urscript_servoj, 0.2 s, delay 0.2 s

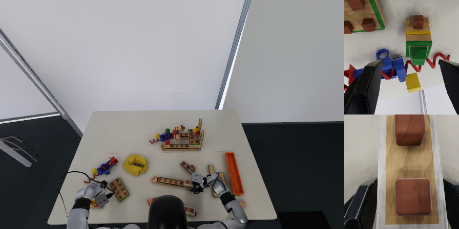R joints -35 -60 35 9 26 13 60, 283 -130 22, 15 70 -70, 98 -21 -1, 52. L joints -70 102 -79 9 48 -38 -24, 275 367 85, 43 20 -88, -47 88 -2, 55. Camera -64 -9 1015, 67 -3 -74, -4 -100 0
servoj([-0.6167, -1.0428, 0.6028, 0.1518, 0.4603, 0.2259, 1.0420]) # right
rq_move(95) # right
servoj([-1.2258, 1.7718, -1.3854, 0.1576, 0.8395, -0.6692, -0.4265]) # left
rq_move(86) # left

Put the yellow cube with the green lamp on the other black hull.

servoj([-0.5900, -1.1525, 0.5447, 0.1268, 0.5279, 0.2033, 1.1183]) # right
servoj([-1.2162, 1.7735, -1.3861, 0.1605, 0.8414, -0.6637, -0.4461]) # left
rq_move(83) # left
